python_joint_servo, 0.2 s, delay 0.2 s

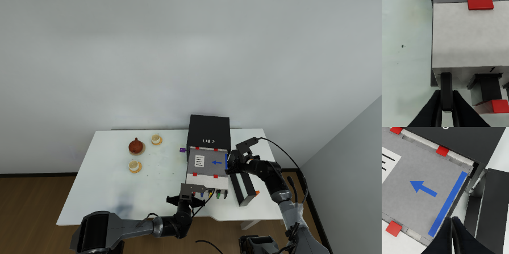R joints 11 66 -55 16 48 -33, 309 -248 252, 54 23 -81, 40 -92 0, 0. L joints -70 103 -64 57 55 -111, 216 -31 144, 71 -8 -70, -12 -99 -1, 8. Camera -51 -34 945, 64 -2 -77, -3 -100 1
right.servo_j([0.190, 1.145, -0.968, 0.287, 0.841, -0.574])
right.gripper.move(0.000)
left.servo_j([-1.213, 1.806, -1.114, 1.003, 0.959, -1.934])
left.gripper.move(0.008)

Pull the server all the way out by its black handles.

right.gripper.move(0.001)
left.servo_j([-1.238, 1.792, -1.104, 0.984, 0.967, -1.928])
left.gripper.move(0.025)
